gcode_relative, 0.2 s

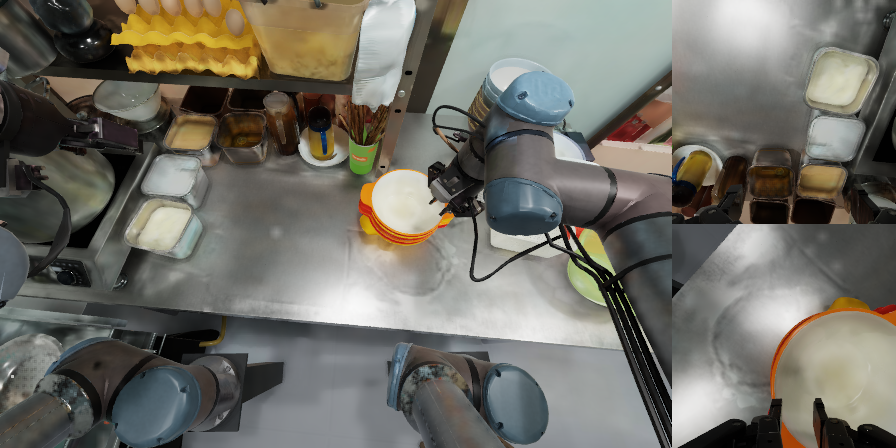R 381 -240 234, 9 2 -100, 82 57 9, 28. L 380 362 426, 48 -1 -88, 0 100 -1, 87. Camera 74 3 769, 44 -1 -90, -1 -100 0

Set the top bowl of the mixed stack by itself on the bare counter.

T1 G91 G1 X0.0 Y0.1 Z-0.5 A0.2 B0.1 C-0.2 S28.5
